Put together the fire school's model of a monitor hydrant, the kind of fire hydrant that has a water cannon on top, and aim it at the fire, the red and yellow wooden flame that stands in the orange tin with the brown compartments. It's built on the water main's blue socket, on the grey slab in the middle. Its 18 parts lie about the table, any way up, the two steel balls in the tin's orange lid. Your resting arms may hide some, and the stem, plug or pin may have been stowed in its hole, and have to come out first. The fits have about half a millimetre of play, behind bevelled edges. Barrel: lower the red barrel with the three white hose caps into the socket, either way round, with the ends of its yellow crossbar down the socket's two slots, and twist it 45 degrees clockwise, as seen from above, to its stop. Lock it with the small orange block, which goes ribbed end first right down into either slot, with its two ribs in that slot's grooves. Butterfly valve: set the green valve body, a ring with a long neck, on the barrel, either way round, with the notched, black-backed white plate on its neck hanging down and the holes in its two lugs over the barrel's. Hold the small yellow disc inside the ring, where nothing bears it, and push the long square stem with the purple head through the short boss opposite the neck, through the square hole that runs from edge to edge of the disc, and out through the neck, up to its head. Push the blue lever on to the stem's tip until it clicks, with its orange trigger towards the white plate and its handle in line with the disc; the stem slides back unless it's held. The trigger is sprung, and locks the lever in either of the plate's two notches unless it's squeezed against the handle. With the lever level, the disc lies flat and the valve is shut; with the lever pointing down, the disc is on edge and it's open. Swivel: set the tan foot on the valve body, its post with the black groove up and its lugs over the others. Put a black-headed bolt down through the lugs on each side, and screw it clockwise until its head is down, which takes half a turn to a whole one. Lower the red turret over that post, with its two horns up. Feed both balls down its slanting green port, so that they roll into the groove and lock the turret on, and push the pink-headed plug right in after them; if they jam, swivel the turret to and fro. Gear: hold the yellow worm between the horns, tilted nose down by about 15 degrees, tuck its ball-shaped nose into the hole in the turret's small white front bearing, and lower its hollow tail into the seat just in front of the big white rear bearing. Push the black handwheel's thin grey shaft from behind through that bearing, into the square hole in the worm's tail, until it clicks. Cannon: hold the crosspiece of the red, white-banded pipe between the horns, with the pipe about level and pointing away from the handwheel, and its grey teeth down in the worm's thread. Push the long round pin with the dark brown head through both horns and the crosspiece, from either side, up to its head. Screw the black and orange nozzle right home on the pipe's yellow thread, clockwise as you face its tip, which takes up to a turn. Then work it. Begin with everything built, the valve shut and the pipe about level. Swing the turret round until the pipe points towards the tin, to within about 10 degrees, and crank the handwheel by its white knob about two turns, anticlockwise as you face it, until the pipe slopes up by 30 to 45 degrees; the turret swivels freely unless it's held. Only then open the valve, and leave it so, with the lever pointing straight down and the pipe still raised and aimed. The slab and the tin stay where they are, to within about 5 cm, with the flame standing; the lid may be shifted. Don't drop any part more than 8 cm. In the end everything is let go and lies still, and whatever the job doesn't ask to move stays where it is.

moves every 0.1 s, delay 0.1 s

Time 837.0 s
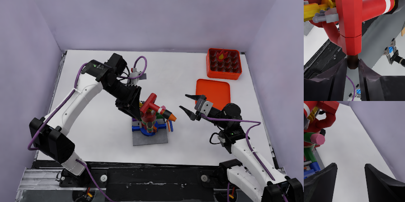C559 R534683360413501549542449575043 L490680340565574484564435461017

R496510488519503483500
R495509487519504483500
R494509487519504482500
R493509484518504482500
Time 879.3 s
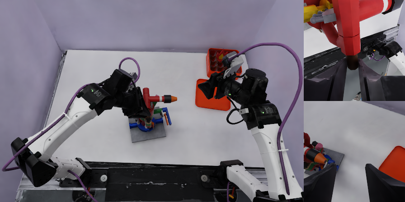C559 R552658367444532576582516555045 L498680343559576528579438502017

L500501499497496499500
L500501499497497499500
hold
L499501499
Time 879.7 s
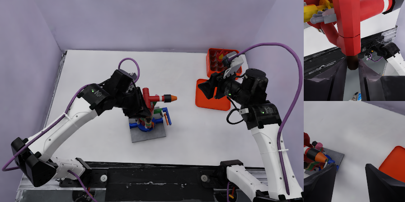C559 R552658367444532576582516555045 L499680343559576528578437506017

L498501499
L498501499
L498501499
hold
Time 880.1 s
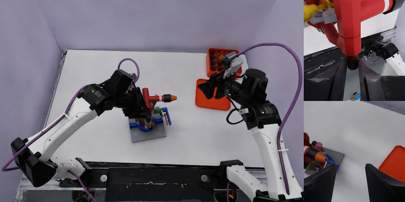C559 R552658367444532576582516555045 L499680343559576528577437507017

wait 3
L502500500500495501500
L505500501500489501500
L509500503500483501500
L511500505500478500500
L510500507500478499500
L508500509499477499500
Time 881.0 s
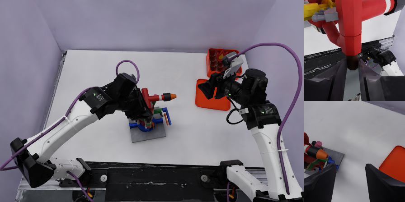C559 R552658367444532576582516555045 L500680344553577536577439516017

L506500511499478498500
L504500512499478499500
L506500513499476499500
L507500514499474499500
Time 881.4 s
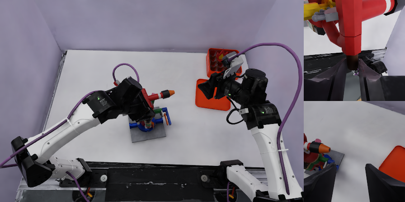C559 R552658367444532576582516555045 L502680344547576544573438529017

L507500514500474500500
L505499514500475500500
L502500512499480501500
L502500510499484501500
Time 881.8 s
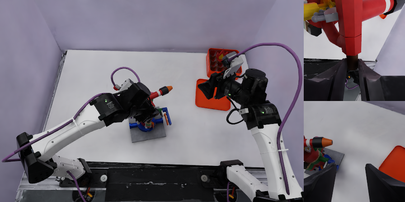C559 R552658367444532576582516555045 L505680346539575553565437542017

L503500508499487501500
L504499506500488502500
L502499506500491502500
L501499505500493501500
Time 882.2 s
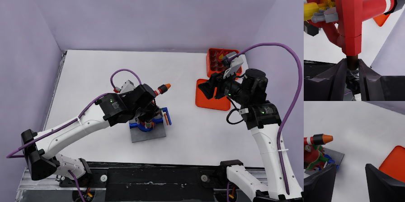C559 R552658367444532576582516555045 L507680347534576556561437548017

L500499504500495501500
L500499503500496501500
L500499503500497501500
L500499503
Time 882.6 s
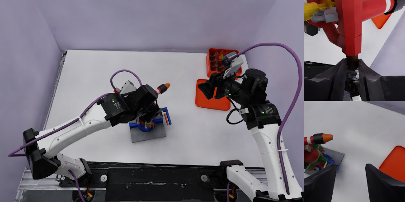C559 R552658367444532576582516555045 L507680348532576557560437550017

L500499503
L499499502
L499499502
L499499502
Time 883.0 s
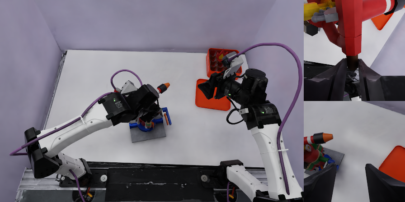C559 R552658367444532576582516555045 L507680348531577557559438552017

L499499502
L499499502
L499499502
L499499501
hold
hold
hold
L497499503
L496499505
L496499505
L497499504
L498499502
L499499501
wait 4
L499499501500500500514
L499499501500500500512
L500499501501500500509
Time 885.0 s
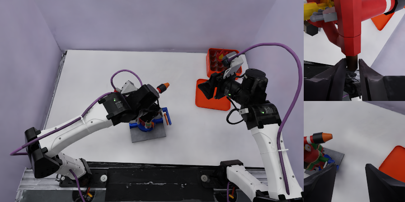C559 R552658367444532576582516555045 L507681348530577556560439552024

L501496501
L502495501
L502494501
L496486497
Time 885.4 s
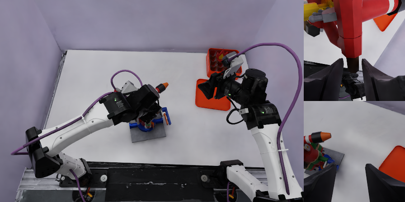C559 R552658367444532576582516555045 L507682348529578556560440553029

L490478493
L480465489
L470453487501500497500
L462453492
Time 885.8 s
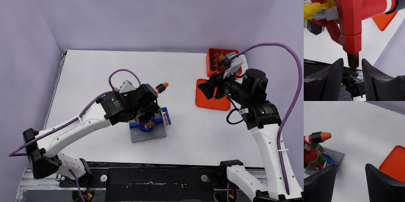C559 R552658367444532576582516555045 L505680347529578556560440552029

L456461497
L456482504493500506500
L459497508487501512500
L466512512480502515500
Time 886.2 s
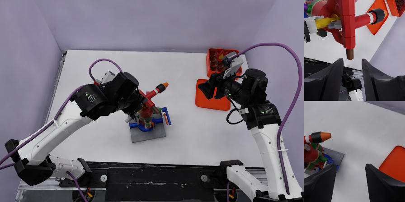C559 R552658367444532576582516555045 L493666349528575560557437553029

L470526513475502516500
L474537511471502514500
L477538508471502510500
L485527500477503506500
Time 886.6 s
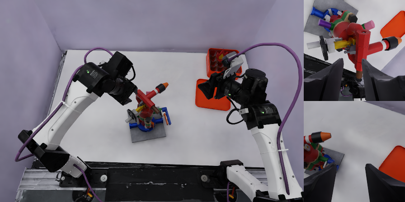C559 R552658367444532576582516555045 L481671359512589544562459567029

L488526500479502502500
L490526502479501500500
L491525505480500499500
L490531509480498498500
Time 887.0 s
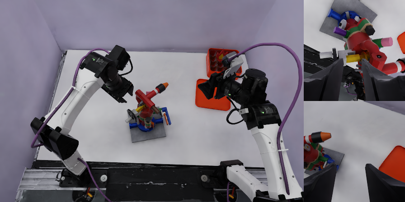C559 R552658367444532576582516555045 L476679361507596527563474573029

L493533508481498496500
L494533507482498495500
L494538508482498494500
L495542508482498493500
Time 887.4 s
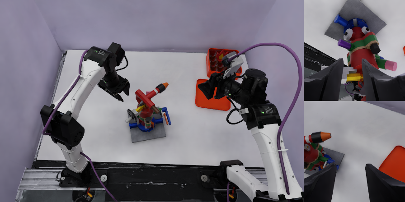C559 R552658367444532576582516555045 L470690368506599510559488580029

L497545509483498493500
L501531506488498493500
L502531506491499493500
L502533506493499493500
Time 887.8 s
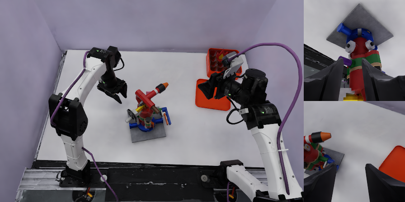C559 R552658367444532576582516555045 L467703372509600497556497583029

L500540508492498493500
L501533506493498495500
L502535506495499495500
L503535506497500496500
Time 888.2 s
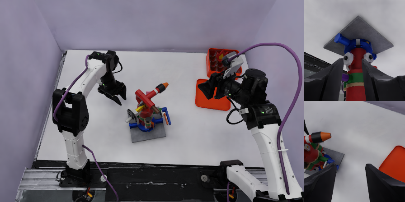C559 R552658367444532576582516555045 L465712375511599493555500584029

L502539506497500496500
L502534505497499496500
L502532504497499496500
L504525501498499496500
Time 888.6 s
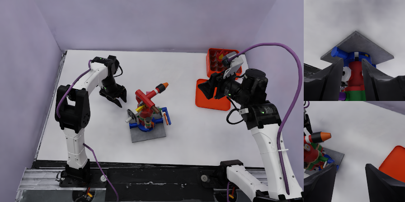C559 R552658367444532576582516555045 L464724378512599492555500584029

L505523500498500496500
L505522498497500496500
L504520497496499496500
L504517497496499496500
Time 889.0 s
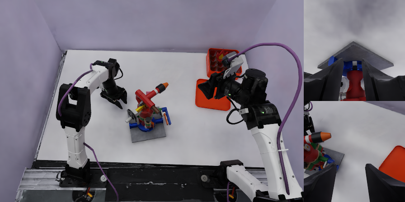C559 R552658367444532576582516555045 L464730379512599494555499583029

L503515496496499497500
L504513495496499497500
L504513494496499497500
L503514493495499497500
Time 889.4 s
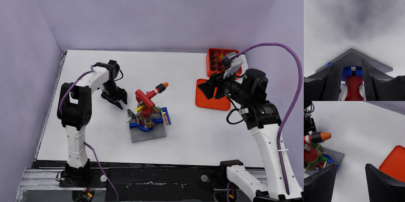C559 R552658367444532576582516555045 L464733380513599494555498583029

L503511492495499497500
L503509492495499497500
L503506492495499497500
L504504492495499497500
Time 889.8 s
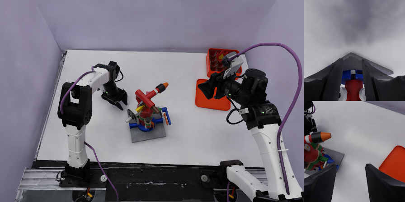C559 R552658367444532576582516555045 L464735381513599494555498583029

L504504491495499497500
L504504491495499497500
L503504492495499497500
L502503493496499498500
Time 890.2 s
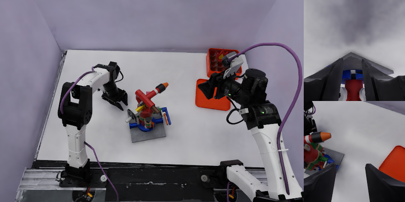C559 R552658367444532576582516555045 L465736380514599493555498583029

L501501495
L500499496
L500499498
L499499499
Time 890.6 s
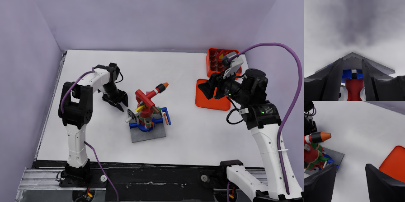C559 R552658367444532576582516555045 L465736379516598491555499584029

L499499499
hold
hold
hold
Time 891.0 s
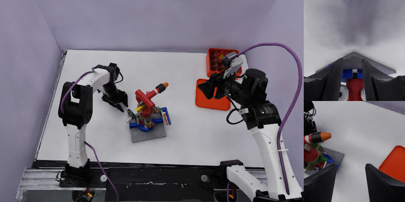C559 R552658367444532576582516555045 L465736378516598490555500584029

L502503501
L504506502502499500500
L506510501
L507513500
L508512501
L509511502
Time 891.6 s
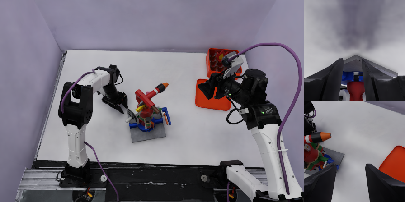C559 R552658367444532576582516555045 L465739377515598489553501585029

L512508501
L515504500
L516502498
L517501497
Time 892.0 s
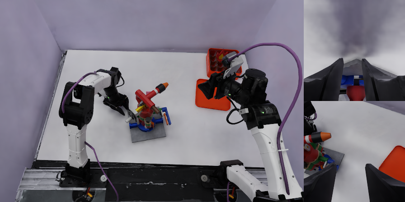C559 R552658367444532576582516555045 L466741376515598489553501585029

L516499497
L516497495
L517496492
L519496490
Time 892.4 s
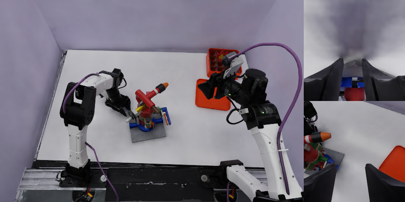C559 R552658367444532576582516555045 L468742375515598490552500585029

L520496487
L522496484500503499500
L522496482499503498500
L524496480497503497500
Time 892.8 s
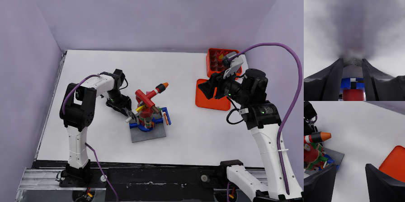C559 R552658367444532576582516555045 L469742375513599494551499586029

L525496479497504496500
L527496477496504495500
L529496475496505495500
L530496473495505494500
